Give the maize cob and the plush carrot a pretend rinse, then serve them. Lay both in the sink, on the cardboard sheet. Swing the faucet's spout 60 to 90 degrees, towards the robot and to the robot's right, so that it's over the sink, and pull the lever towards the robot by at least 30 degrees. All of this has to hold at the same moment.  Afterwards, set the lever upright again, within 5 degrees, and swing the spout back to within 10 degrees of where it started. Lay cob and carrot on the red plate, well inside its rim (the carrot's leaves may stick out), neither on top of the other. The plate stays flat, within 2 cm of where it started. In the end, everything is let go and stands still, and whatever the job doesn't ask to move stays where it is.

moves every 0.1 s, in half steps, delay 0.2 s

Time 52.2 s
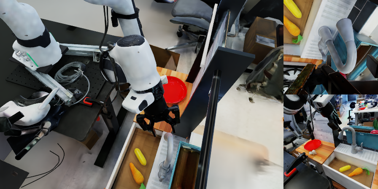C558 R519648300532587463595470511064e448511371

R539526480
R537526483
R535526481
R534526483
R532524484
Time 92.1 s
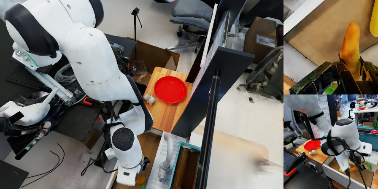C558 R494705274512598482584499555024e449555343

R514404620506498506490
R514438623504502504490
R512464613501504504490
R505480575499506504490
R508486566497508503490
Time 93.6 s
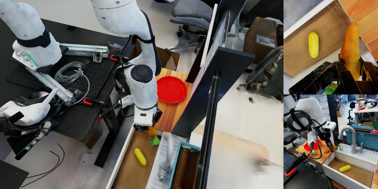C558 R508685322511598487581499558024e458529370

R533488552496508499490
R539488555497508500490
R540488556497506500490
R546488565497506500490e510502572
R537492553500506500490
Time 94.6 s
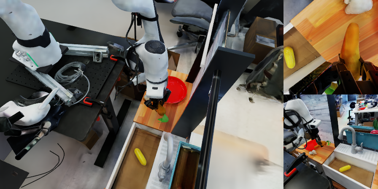C558 R520683347511598485582499557024e462528391

R558496558
R566498565
R557502551
R561504555
R563508556
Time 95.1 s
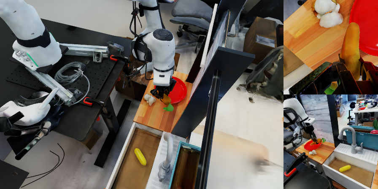C558 R527680361511598486582499557024e462528401

R568510565
R561510552
R564516555
R564524558
R570528563
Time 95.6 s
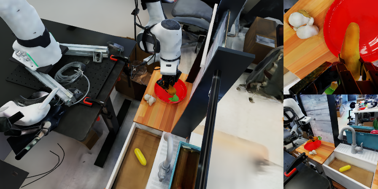C558 R534680373511598486583498556024e461530410

R563526550
R553544535
R543556520
R537562508
R534562505
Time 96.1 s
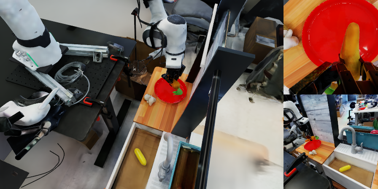C558 R540684382511598486583499556024e462536415

R534554508
R534544511
R531538511
R530534510
R527532510
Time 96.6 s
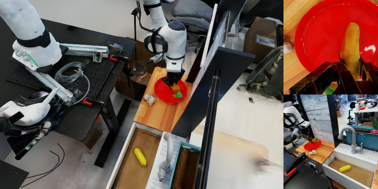C558 R541692382510598484583500556024e463543416

R526532508
R526532508
R524528510
R524522510
R524518510
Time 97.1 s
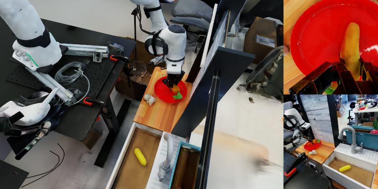C558 R542695382510598484583501556024e464547417

R524514510
R523512508
R521512507
R518508504
R514504503
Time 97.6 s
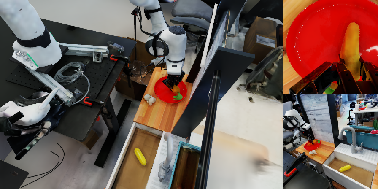C558 R543697383510598484583500555024e464549417

R508500500
R501496499
R499496499
R497496497
R496496499
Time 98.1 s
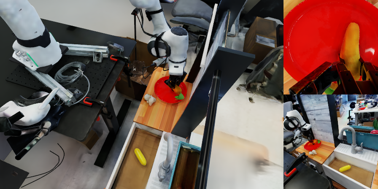C558 R545698384511598485583500555024e465551416

R496496499
R496496501
R496496501
R496496501
R496496501
R496496501
R496496501
R496496501
R496498501
R497498500
R497498500
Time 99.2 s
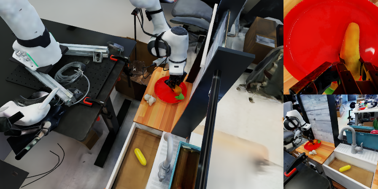C558 R545697383511598484583500556024e465551417

hold
hold
hold
hold
hold
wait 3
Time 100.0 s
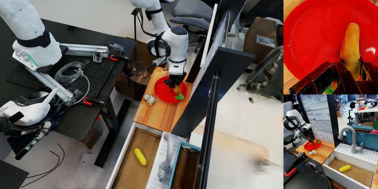C558 R545697383510598484583500555024e465550417

hold
R501502501500500500530
R501504501500500500530
R501506501500500500530
R501506501500500500521
R501506501500500500513
R500504500
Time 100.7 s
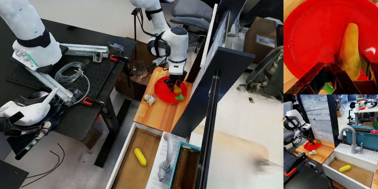C558 R545697383510598484583500555052e464550417

R500486500
R499468499
R489434480
R477404461501500501500
R461412437503500503506
